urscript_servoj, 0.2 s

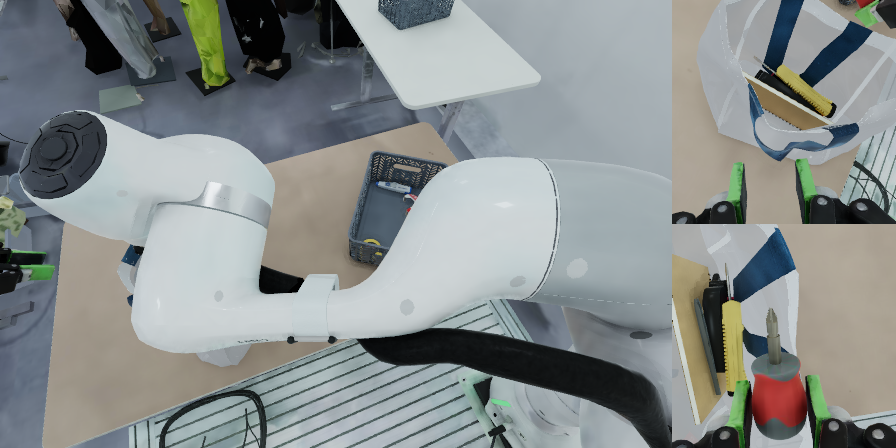R joints 43 22 18 -75 -23 101 69, 440 135 285, 31 -4 -95, -9 -100 1, 33. L joints -47 -39 47 -125 -7 111 53, 467 381 339, 17 -57 -81, -85 -51 17, 33. Camera 133 20 774, 48 -17 -86, -35 -94 -1
servoj([0.7443, 0.3793, 0.3223, -1.3160, -0.3929, 1.7681, 1.1960]) # right
rq_move(152) # right
servoj([-0.8151, -0.6808, 0.8216, -2.1896, -0.1259, 1.9399, 0.9299]) # left
rq_move(154) # left

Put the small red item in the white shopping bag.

servoj([0.7975, 0.4501, 0.3195, -1.2182, -0.4348, 1.7310, 1.2278]) # right
rq_move(255) # right
